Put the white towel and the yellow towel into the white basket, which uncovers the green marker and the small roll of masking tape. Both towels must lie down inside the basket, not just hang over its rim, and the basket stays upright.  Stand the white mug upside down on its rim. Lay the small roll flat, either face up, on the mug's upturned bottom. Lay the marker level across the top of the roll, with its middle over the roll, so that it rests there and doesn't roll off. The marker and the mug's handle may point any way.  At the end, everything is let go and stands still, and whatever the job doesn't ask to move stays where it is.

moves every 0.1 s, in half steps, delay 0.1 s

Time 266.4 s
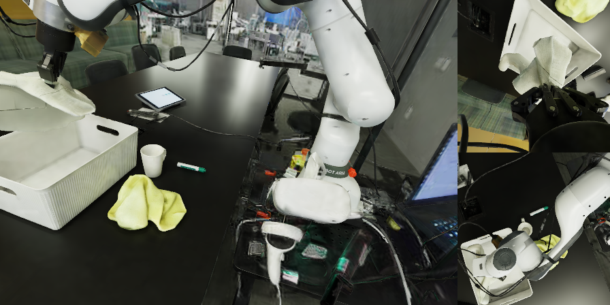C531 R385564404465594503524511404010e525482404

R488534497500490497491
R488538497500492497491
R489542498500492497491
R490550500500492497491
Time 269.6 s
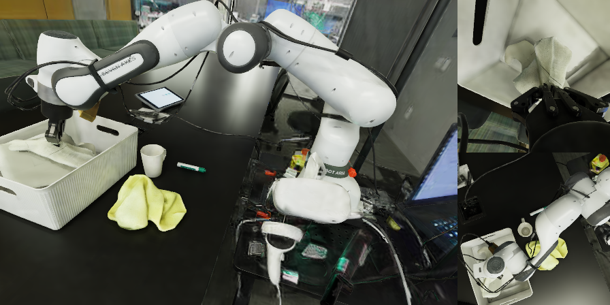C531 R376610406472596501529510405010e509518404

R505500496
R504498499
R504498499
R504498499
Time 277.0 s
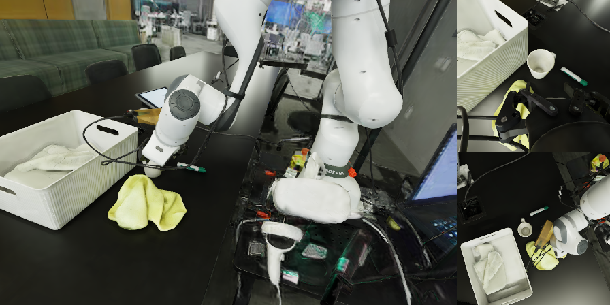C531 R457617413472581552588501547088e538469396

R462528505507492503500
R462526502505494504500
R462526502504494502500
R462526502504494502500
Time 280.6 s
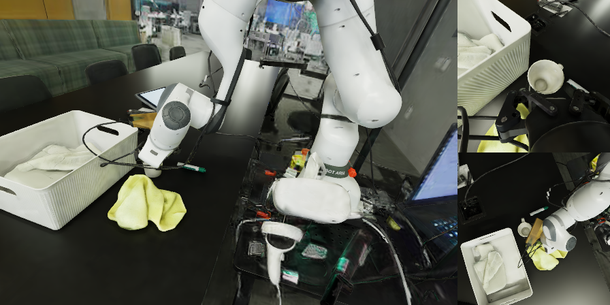C531 R448623425469577555587500549088e530477398

R478520518495496496500
R480520520495496496500
R480520517495496496500
R484520512495496496500
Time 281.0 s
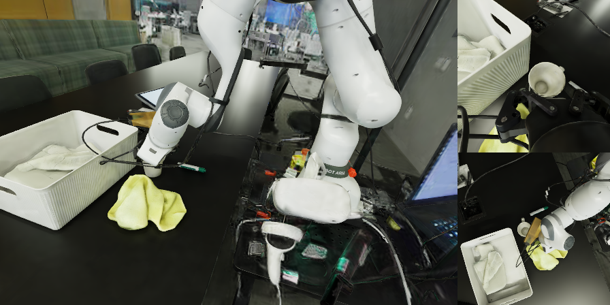C531 R447623427469577555587501549088e529477399

R486520508496496495500
R488520504496496495500
R488520504496496495500
R490520503496496495500
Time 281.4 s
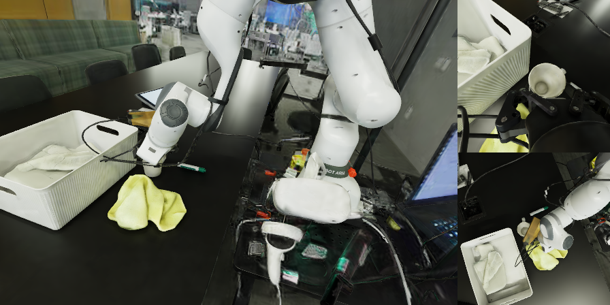C531 R446624427469578555587500549088e529478399

R491518504495496496500
R494514502
R496508501
hold
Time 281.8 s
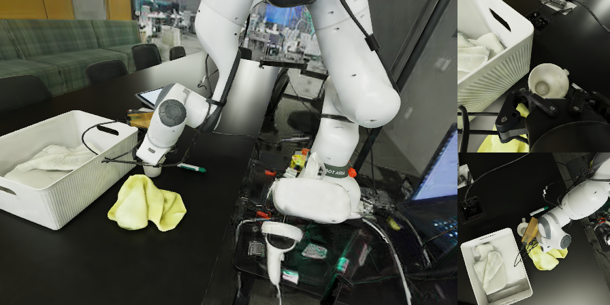C531 R445626429469579553586500551088e527479400

R499496496
R501496494
R502496496
R502496496
R502496496
R502496496
R503496498
R503496498
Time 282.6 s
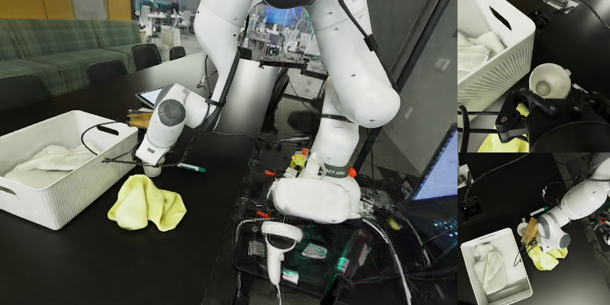C531 R445626428469580552586500551088e527480401

R503496500
R503496500
R503496500503502500460
R503496500503502500460
R503496500503502500460
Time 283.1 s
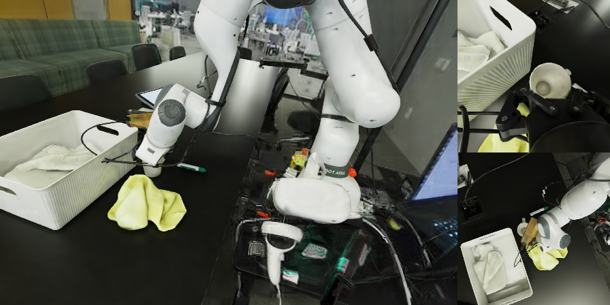C531 R445626428469580552586500551079e527480400

R504496502503502500460
R504496502503502500460
R504496502501502502460
R502496503
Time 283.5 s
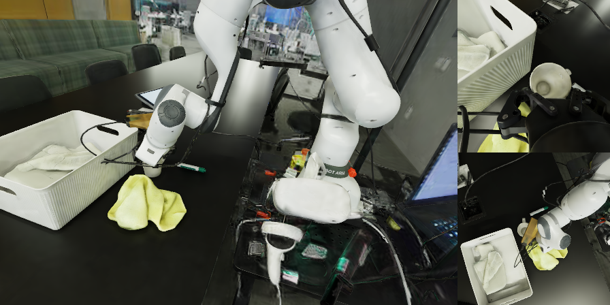C531 R445626427469579553586500551079e527480400

R502496503
R502496503
R502496503
R508472519489510495490
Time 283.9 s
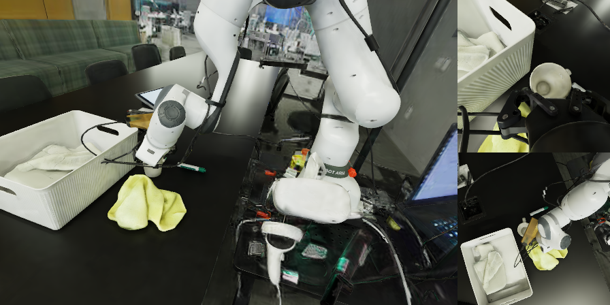C531 R445626428469579553586500550079e528479401

R515450534480520490490
R523440550469526485490
R528438556461526484490
R534448557455526486490
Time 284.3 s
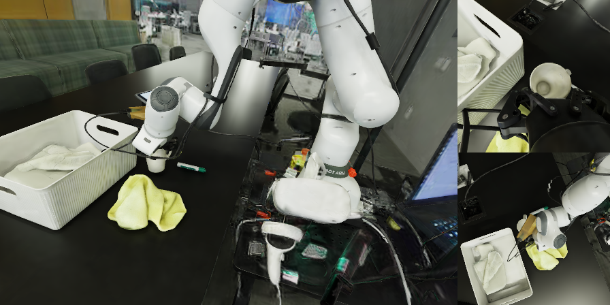C531 R449620434482586548593499537079e532476404

R539460554453526487490
R538472549453526490490
R536476546454526494490
R536482546455528496490
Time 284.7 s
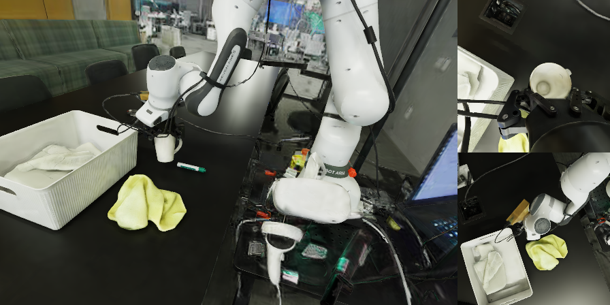C531 R456616442496595529598498520079e539471414

R537486548455528496490
R537490548456528497490
R536494550456528500490
R535496551457528502490
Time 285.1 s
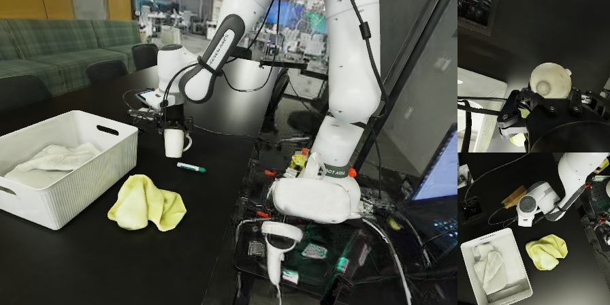C531 R464615449503600507600497502079e545470423

R534498554456530504490
R533502555456530507490
R530506555455530510490
R529512558455530513490
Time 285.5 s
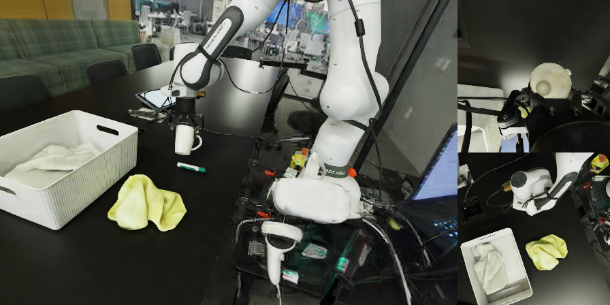C531 R474615455503599486599495485079e551470431

R528516559455532513490
R526524560454532516490
R524530564455532520490
R522534565456534522490
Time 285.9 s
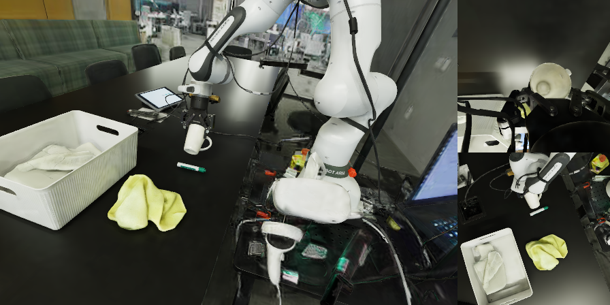C531 R484618461496594465595492469079e557473441

R525538568455534523490
R526540570457534526490
R523540570458532528490
R508530559469524525490
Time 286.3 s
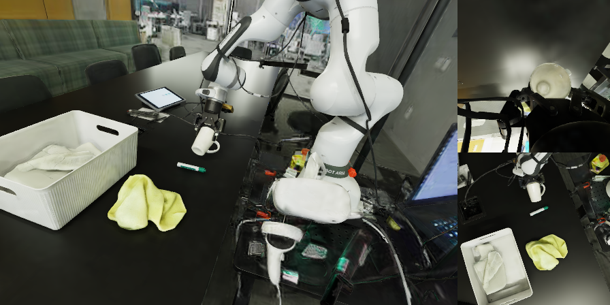C531 R493624468483584448589491455079e564479451

R501528553475522523490
R494524546479520522490
R492520543481518521490
R493516542482516520490
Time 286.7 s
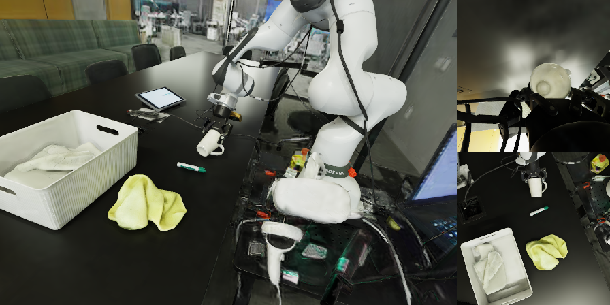C531 R498628472472576441584490447079e570485459

R490512541486512518490
R486514539492508516490
R483516534495506514490
R479518530497504512490
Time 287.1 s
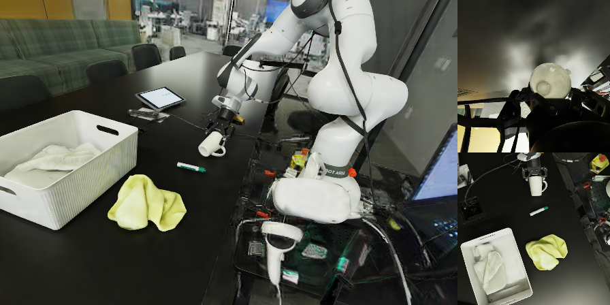C531 R499630474468572439582489444079e573488462

R481520528497504512490
R482522530497504512490
R483520532498504511490
R485516531498504511490
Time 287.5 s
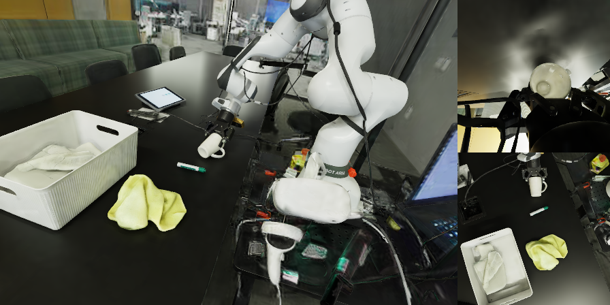C531 R499632473467571438582489444079e573490464

R486510532501504512490
R489508533501504512490
R489506533501504512490
R488506531500504510490
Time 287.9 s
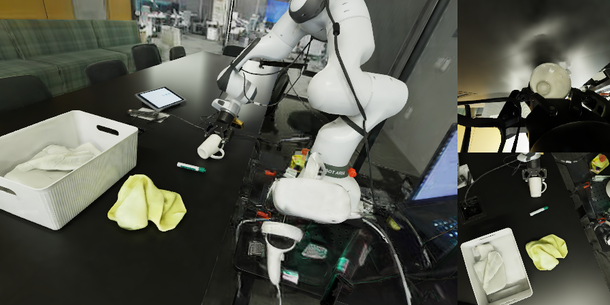C531 R498633474466571438582490444079e573492465

R488506528501504509490
R490504517499502506490
R492502506
R494500499
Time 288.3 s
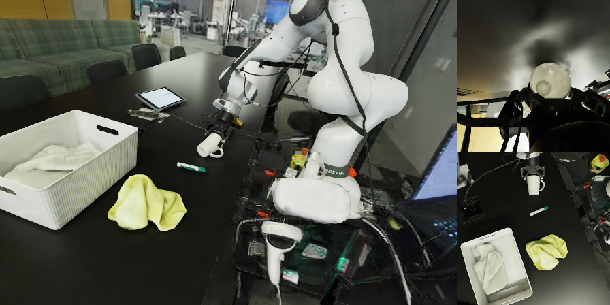C531 R498634478463569439581493442079e574494466

R495500496
R498500497
hold
hold
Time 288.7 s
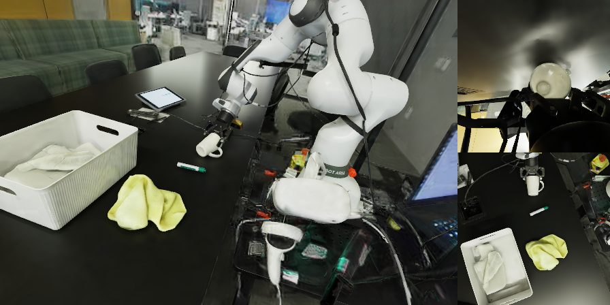C531 R497634477462569438582493442079e574494466

hold
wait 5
R503500498502500499514
R504500499502500499509
R503500498502500499509
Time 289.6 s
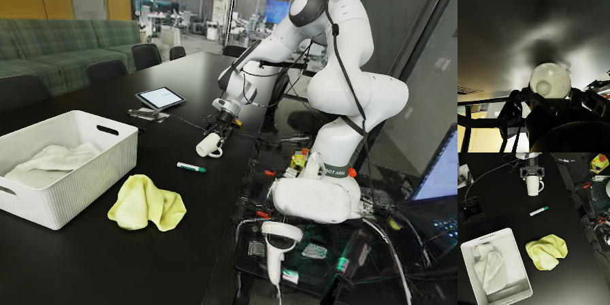C531 R497634477462569438582493442084e574494466

hold
hold
hold
hold
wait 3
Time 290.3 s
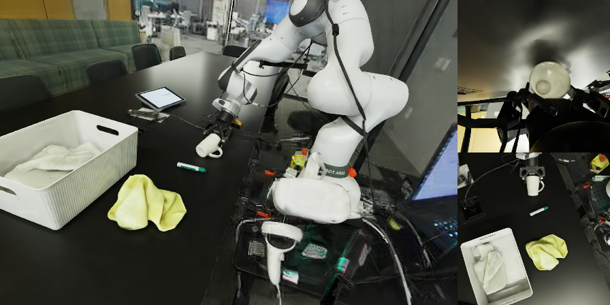C531 R497634477462569438582493443088e574494466

hold
R501486502513500491500
R501472502524498482500
R499464498536496474500
